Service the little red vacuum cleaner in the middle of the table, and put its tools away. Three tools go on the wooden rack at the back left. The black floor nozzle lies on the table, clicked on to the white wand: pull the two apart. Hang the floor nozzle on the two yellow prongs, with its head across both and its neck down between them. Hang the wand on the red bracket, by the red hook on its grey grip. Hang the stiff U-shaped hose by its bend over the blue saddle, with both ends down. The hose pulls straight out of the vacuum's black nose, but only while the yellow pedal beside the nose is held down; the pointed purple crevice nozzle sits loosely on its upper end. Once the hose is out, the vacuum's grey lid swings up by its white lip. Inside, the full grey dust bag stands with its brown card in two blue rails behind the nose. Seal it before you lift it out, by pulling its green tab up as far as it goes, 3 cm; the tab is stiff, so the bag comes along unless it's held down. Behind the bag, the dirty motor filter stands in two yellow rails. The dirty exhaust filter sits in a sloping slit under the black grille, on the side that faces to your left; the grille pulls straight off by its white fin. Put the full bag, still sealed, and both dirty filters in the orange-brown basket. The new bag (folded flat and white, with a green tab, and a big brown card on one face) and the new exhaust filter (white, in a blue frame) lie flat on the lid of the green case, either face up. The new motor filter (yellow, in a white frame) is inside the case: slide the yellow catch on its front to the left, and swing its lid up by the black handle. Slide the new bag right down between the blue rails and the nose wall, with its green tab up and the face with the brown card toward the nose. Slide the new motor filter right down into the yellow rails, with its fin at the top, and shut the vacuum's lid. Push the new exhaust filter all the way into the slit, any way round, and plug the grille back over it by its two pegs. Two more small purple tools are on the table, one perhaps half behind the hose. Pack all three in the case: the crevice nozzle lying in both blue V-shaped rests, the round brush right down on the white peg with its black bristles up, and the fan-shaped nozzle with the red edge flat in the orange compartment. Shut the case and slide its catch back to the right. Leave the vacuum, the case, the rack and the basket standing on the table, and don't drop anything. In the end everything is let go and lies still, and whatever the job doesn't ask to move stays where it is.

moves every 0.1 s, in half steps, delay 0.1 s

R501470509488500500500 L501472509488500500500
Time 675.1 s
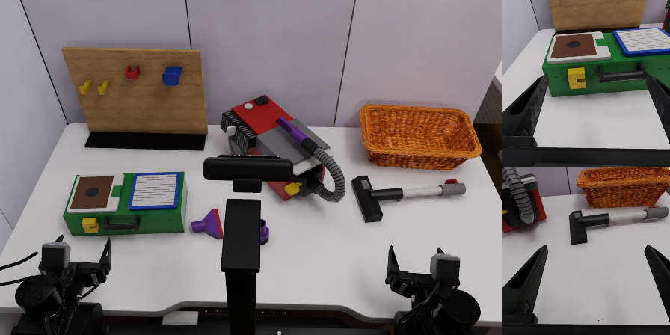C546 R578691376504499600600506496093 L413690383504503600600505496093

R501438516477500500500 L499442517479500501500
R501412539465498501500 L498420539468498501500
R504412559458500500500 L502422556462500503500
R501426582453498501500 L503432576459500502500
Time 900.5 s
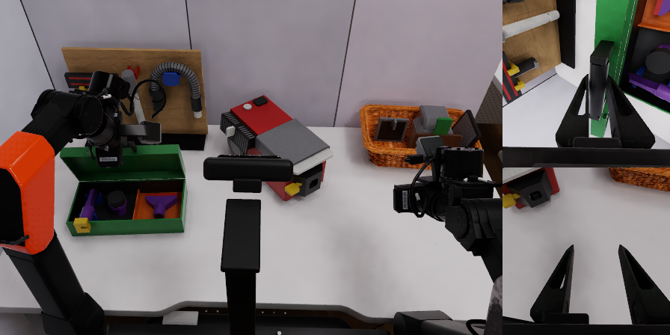C546 R573667395490557581599499513042 L424670426498581559503559419015

L502546412489500497490
L501550419490500499490
L501560429490500499490
L502566435492500498490
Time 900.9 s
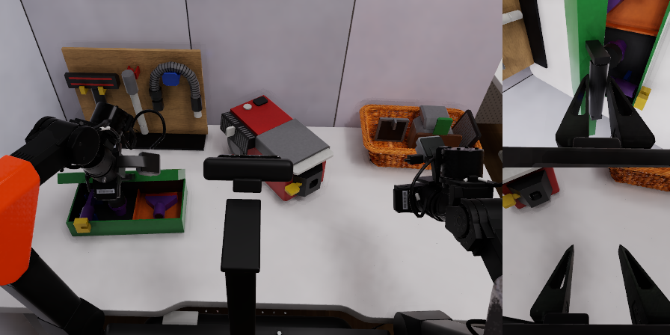C546 R573667395490557581599499513042 L424681411498586551503551414015

L502572447492500498490
L504578453490500499490
L502566468493500500490
L502554480493500500490
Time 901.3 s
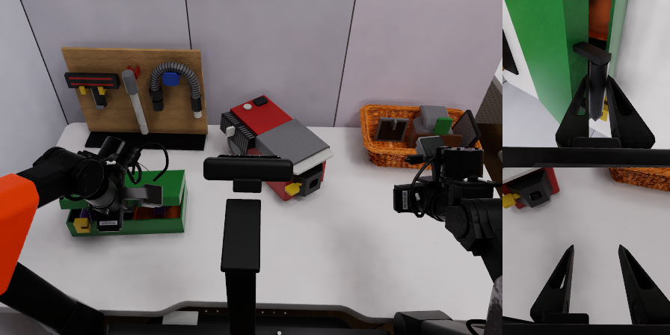C546 R573667395490557581599499513042 L424695403498589546503546411015

L500544488
L499540491493500500490
L500536493
L502534496
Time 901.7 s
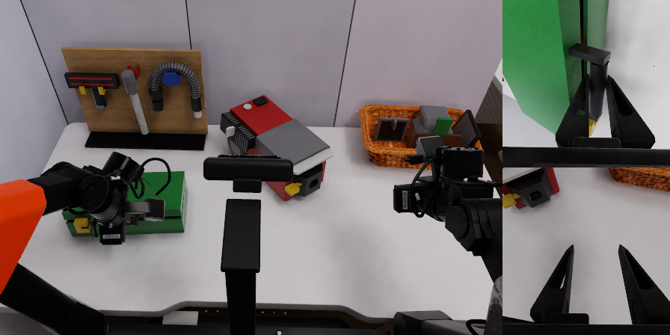C546 R573667395490557581599499513042 L424703401498590544503544410015

L502522496
L502510499
L502508499
L502508499
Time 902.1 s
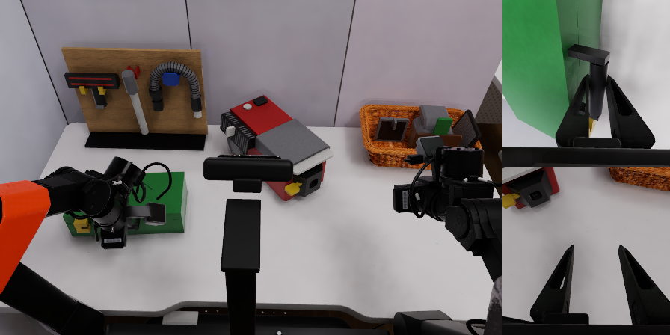C546 R573667395490557581599499513042 L424704401498590544503544410015

L502508499
L502508499
L502508499
L502508499
L502508499
L502508499
L502508499
L500508500
L500508500
L503502501499502498514
L503496501501502497514
L503474489502500499511
L502450480
L476432484503502498482
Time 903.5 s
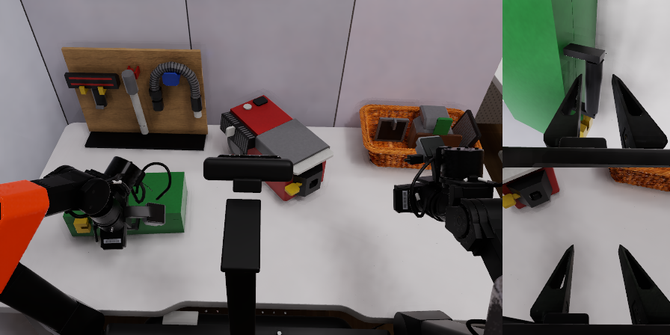C546 R573667395490557581599499513042 L425701399498591542504542409027

L447424491503502498482
L419438499506496499481
L409456505506494499490
L402496505503490501500
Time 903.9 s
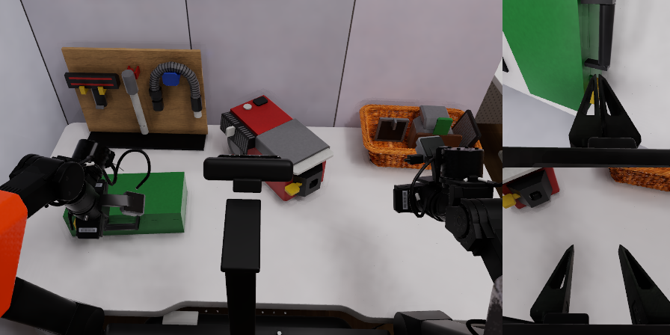C546 R573667395490557581599499513042 L413690398501590543498543410000

L402528505498488501500
L415544503497488499500
L428544502497490499500
L458528500497494499500
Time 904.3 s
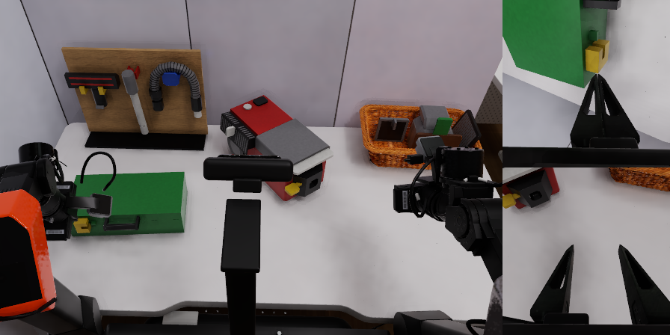C546 R573667395490557581599499513042 L397695399499590543500543410000

L482514497497494499500
L496502500
hold
hold
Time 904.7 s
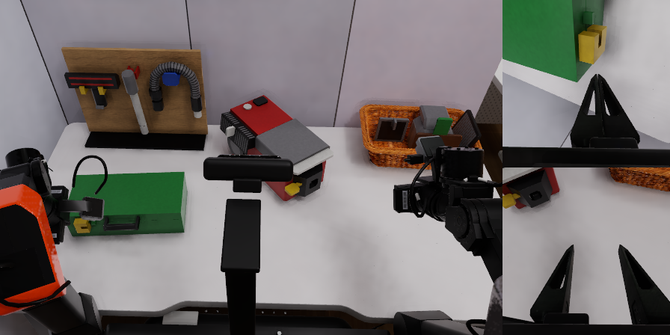C546 R573667395490557581599499513042 L395697399498590543503543410000

L501520513
L503538524497500499500
L508542521494502499500
L508536514
L516518507
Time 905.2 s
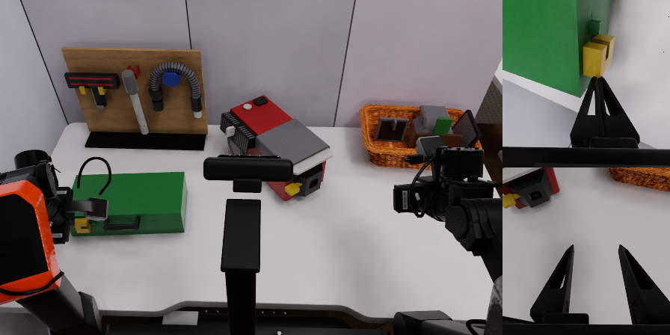C546 R573667395490557581599499513042 L396704403499591542503542409000

L523502502500500500500
L527496502
L529498501
L529498501
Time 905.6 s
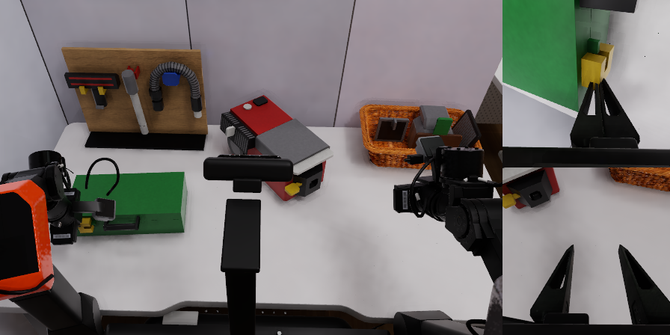C546 R573667395490557581599499513042 L399704403498591541504541409000

L529498501
L507476493
L492456486503504498500
L486436478
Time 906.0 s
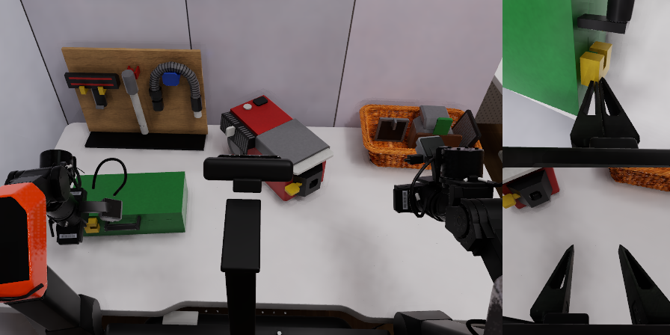C546 R573667395490557581599499513042 L401701402499592540502540408000

L485428472
L489432471
L493440474501500502500
L497464483
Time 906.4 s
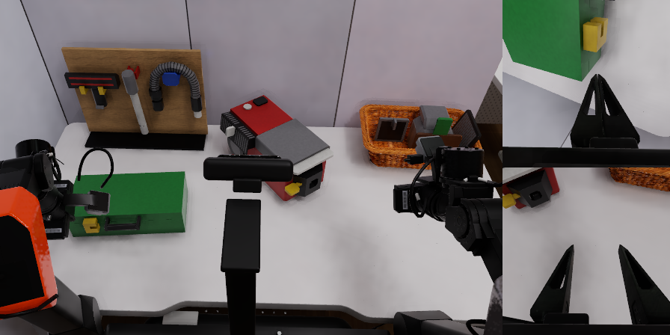C546 R573667395490557581599499513042 L399689396499592540503540408000

L500484496
L501496497
hold
hold
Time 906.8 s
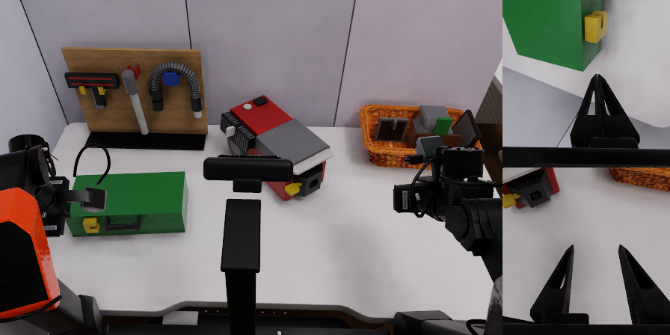C546 R573667395490557581599499513042 L399687395498591541503541409000

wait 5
L501482497499500498529
L499466494496500498529
L497446492500498500540
L496438490500498500535
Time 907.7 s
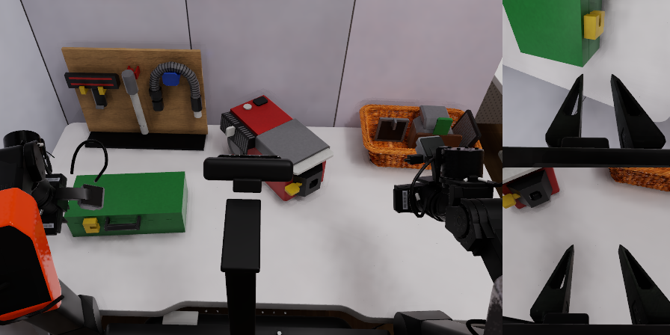C546 R573667395490557581599499513042 L399681393499592540503540408037

L498436489501500502523
L499440491503500501508
L500466496
L497488502
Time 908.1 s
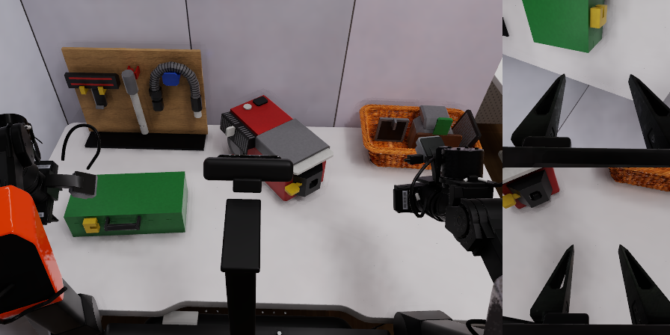C546 R573667395490557581599499513042 L399670391499591542502542409060

hold
hold
hold
hold
hold
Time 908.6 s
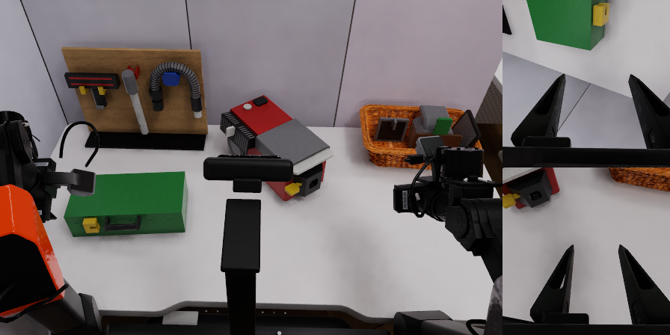C546 R573667395490557581599499513042 L399670391499591541503541409060

hold
hold
hold
hold
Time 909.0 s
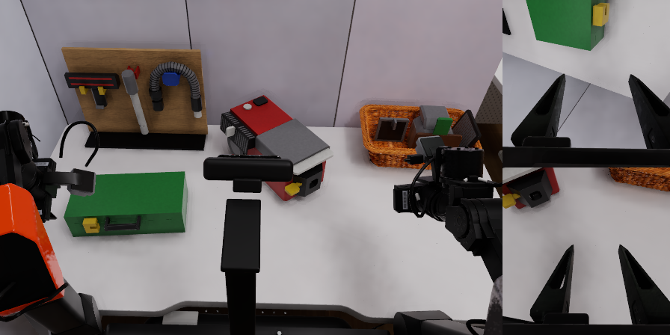C546 R573667395490557581599499513042 L399671391499591541503541409060

hold
hold
hold
hold
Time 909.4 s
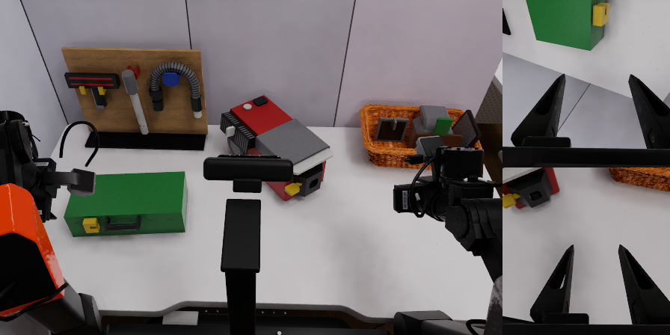C546 R573667395490557581599499513042 L399671391499591541503541409060

hold
hold
hold
hold
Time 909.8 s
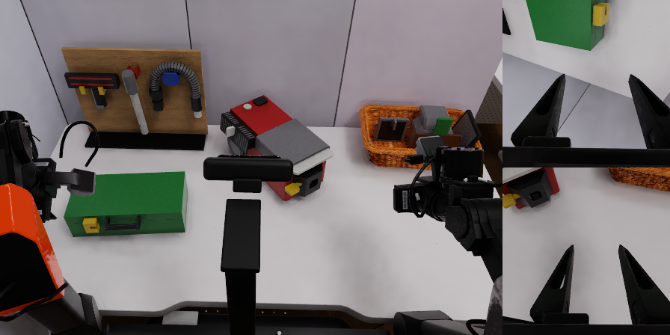C546 R573667395490557581599499513042 L399671391499591541503541409060

done
